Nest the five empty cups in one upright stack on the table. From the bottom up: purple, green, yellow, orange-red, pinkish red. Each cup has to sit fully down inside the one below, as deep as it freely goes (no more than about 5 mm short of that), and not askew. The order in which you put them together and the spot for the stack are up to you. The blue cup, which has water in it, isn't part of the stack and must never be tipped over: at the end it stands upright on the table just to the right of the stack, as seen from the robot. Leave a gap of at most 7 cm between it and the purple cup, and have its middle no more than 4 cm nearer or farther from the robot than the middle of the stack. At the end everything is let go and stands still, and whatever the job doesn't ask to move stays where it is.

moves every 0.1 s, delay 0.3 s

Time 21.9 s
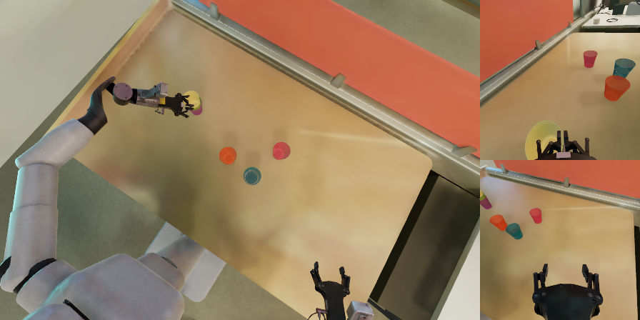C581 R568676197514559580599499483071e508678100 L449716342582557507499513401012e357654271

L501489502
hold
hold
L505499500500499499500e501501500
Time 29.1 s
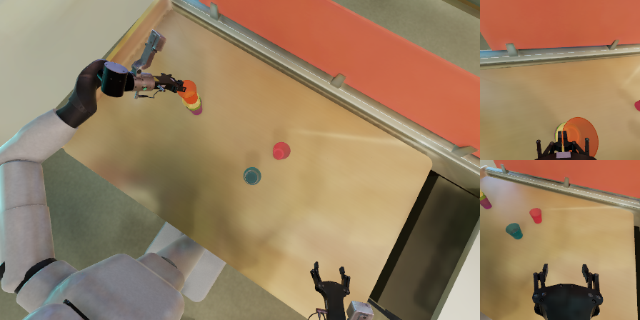C581 R568676197514559580599499483071e508678100 L442693357551576541573488432002e355642273

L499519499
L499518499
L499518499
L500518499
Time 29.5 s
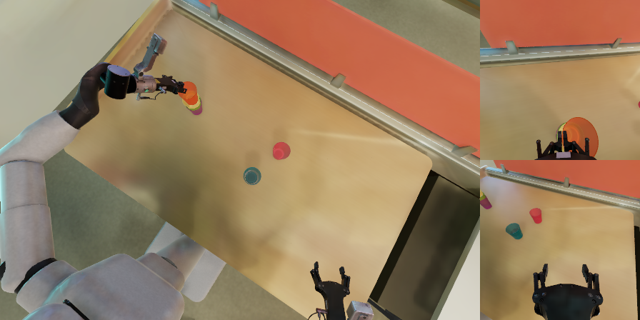C581 R568676197514559580599499483071e508678100 L442698357551575541573488433002e355644273

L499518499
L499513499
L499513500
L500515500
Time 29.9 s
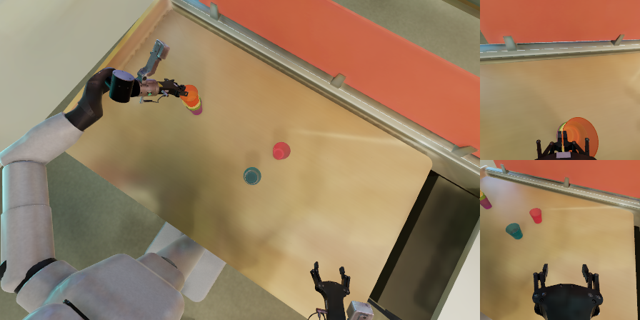C581 R568676197514559580599499483071e508678100 L442704357551575541573488433002e355645272

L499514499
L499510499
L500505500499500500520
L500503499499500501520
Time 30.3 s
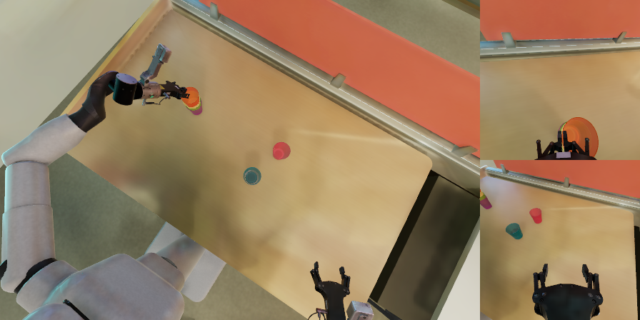C581 R568676197514559580599499483071e508678100 L442709357551575541573488433002e356647272

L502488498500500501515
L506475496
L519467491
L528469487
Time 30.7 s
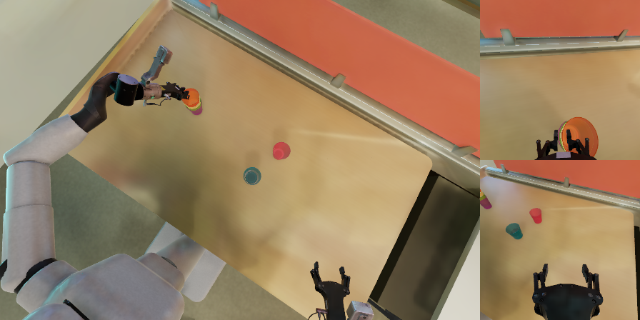C581 R568676197514559580599499483071e508678100 L442710357550576541573488433019e356647272

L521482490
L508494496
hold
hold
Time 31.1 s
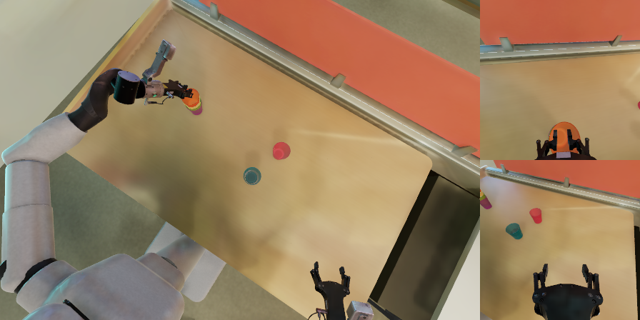C581 R568676197514559580599499483071e508678100 L448699353550576541573488433021e357645273

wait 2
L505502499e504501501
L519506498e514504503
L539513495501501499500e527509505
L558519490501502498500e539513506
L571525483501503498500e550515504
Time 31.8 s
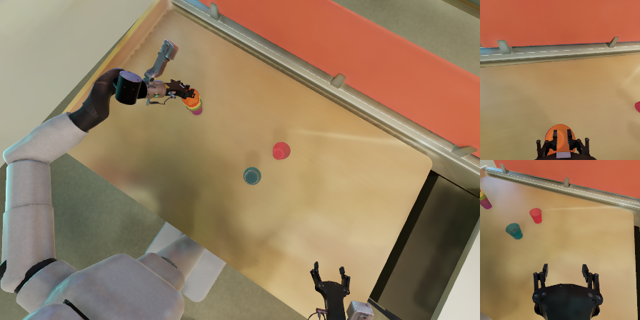C581 R568676197514559580599499483071e508678100 L451698353550576541573488433021e360645274

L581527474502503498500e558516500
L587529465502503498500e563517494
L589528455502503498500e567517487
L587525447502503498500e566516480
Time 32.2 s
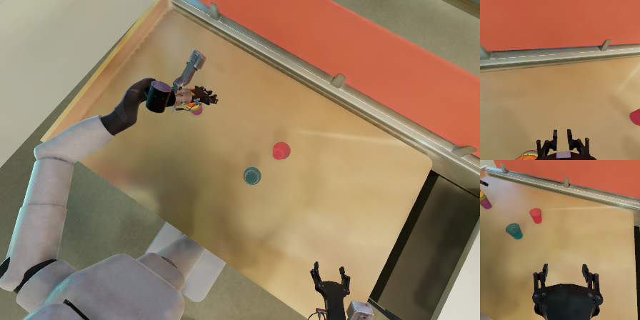C581 R568676197514559580599499483071e508678100 L475705349553573542571488431021e377650275

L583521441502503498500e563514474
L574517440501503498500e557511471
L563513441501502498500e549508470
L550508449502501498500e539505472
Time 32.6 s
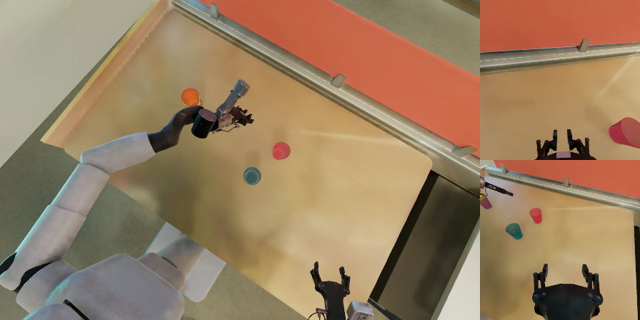C581 R568676197514559580599499483071e508678100 L511715332557569543569488428021e402656270

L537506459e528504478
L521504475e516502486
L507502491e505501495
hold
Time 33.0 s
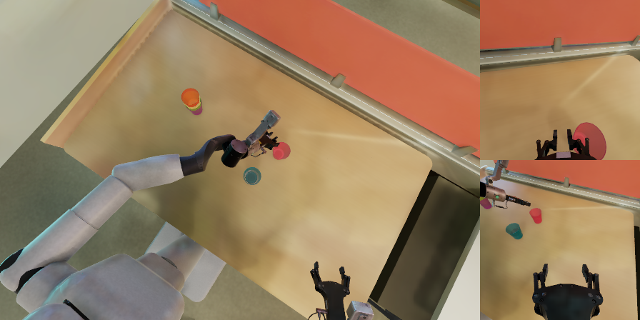C581 R568676197514559580599499483071e508678100 L536719311561567543566488426021e421659260

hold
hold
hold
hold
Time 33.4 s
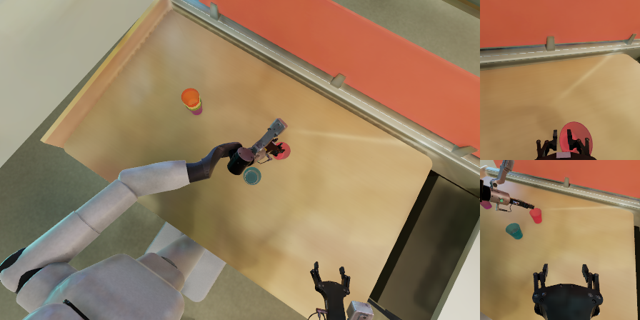C581 R568676197514559580599499483071e508678100 L539719306561567543566488426021e425660257

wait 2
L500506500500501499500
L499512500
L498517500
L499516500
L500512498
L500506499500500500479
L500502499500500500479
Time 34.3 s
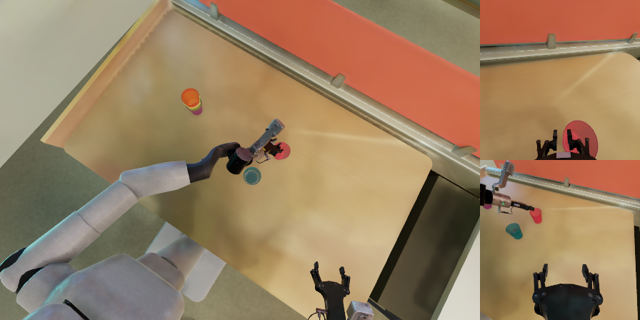C581 R568676197514559580599499483071e508678100 L539724307561566543566487426021e425661256

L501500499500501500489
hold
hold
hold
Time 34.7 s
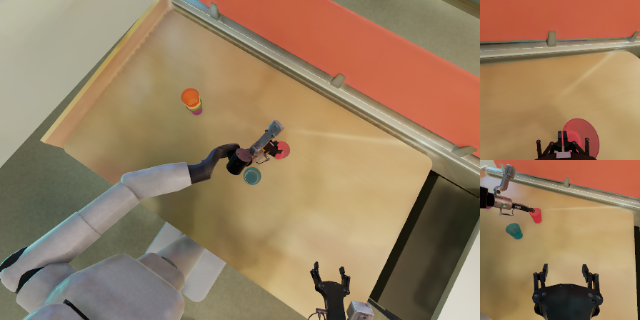C581 R568676197514559580599499483071e508678100 L539726307561566543566487426003e426662255

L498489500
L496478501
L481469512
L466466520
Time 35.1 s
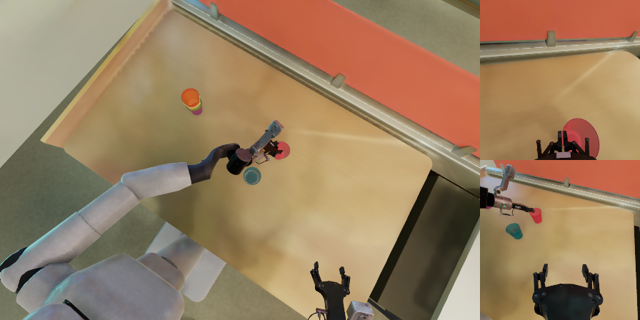C581 R568676197514559580599499483071e508678100 L539726307561566543566487426003e424662256

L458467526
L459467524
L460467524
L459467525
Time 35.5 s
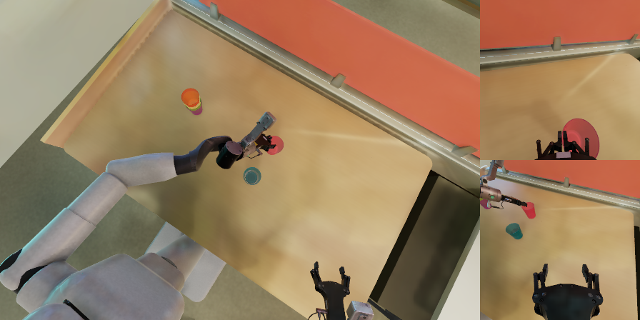C581 R568676197514559580599499483071e508678100 L528716312561567543566488426003e412660265

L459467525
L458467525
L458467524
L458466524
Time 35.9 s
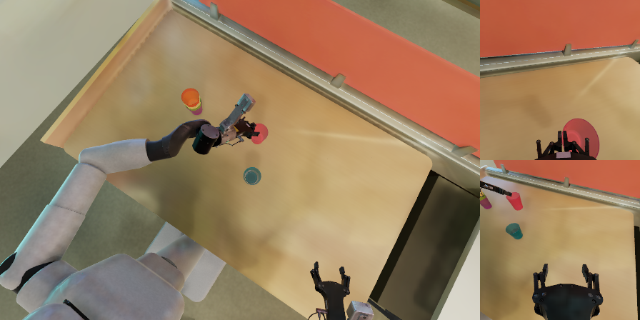C581 R568676197514559580599499483071e508678100 L511704321561567542565488425003e394657272

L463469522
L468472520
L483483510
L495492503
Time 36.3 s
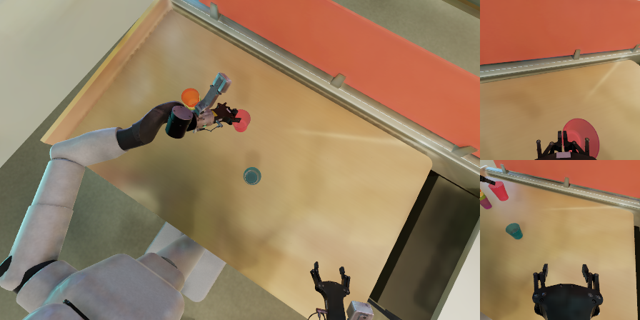C581 R568676197514559580599499483071e508678100 L493693330561567542566488426003e380652276

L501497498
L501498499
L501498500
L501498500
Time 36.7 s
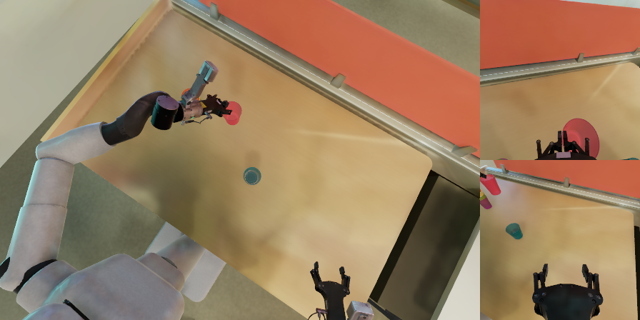C581 R568676197514559580599499483071e508678100 L487687334561566543566488426003e374649276

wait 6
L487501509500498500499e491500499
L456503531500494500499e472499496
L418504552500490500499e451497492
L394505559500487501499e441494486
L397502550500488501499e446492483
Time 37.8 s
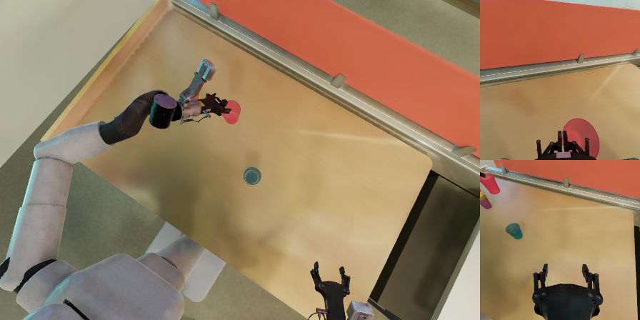C581 R568676197514559580599499483071e508678100 L484687336561566544566487426003e370649275

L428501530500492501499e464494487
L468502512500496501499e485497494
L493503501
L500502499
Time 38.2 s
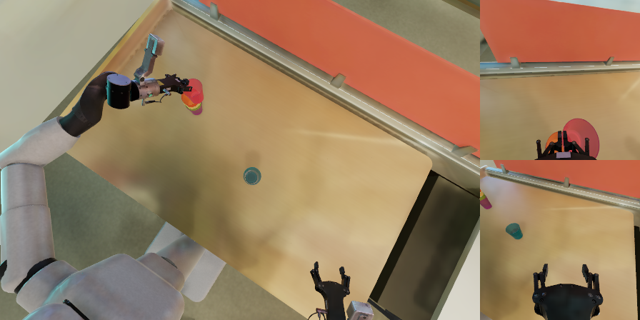C581 R568676197514559580599499483071e508678100 L446687356554566552577487437003e352646271

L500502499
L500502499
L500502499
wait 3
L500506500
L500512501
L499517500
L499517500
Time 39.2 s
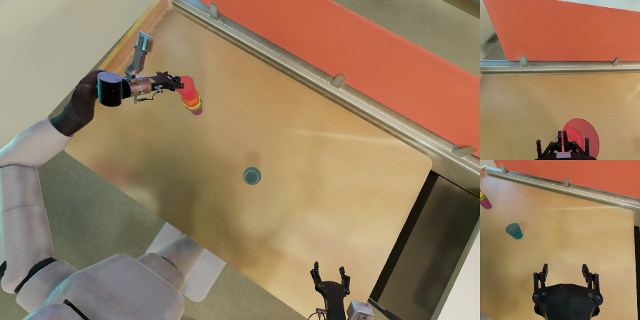C581 R568676197514559580599499483071e508678100 L442687357553566553578487439003e349646269

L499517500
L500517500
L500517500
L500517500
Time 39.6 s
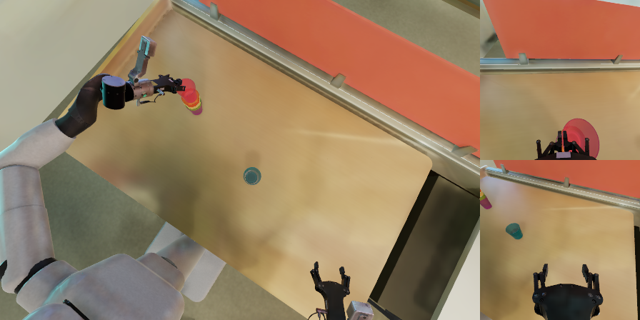C581 R568676197514559580599499483071e508678100 L442693357553566554578487439003e349647269

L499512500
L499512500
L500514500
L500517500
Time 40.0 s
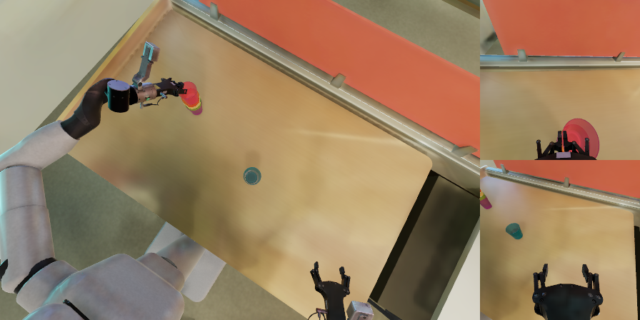C581 R568676197514559580599499483071e508678100 L442699358553566553578487439003e349649269

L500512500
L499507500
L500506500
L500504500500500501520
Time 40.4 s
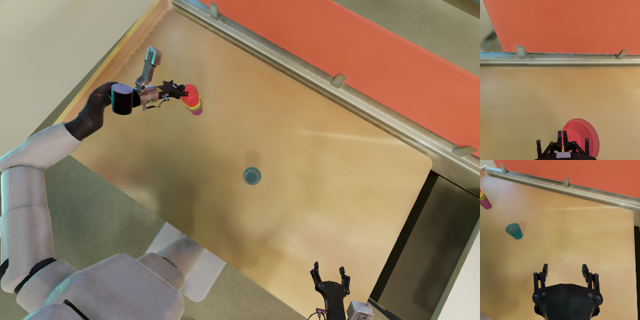C581 R568676197514559580599499483071e508678100 L442703358553566553578487439003e349650269

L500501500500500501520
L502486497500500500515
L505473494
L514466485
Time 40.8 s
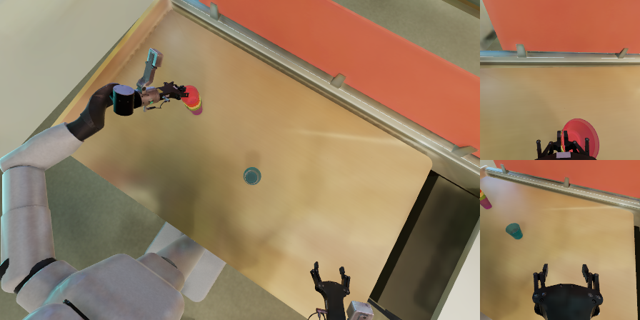C581 R568676197514559580599499483071e508678100 L442705357553566553578487439005e350651269

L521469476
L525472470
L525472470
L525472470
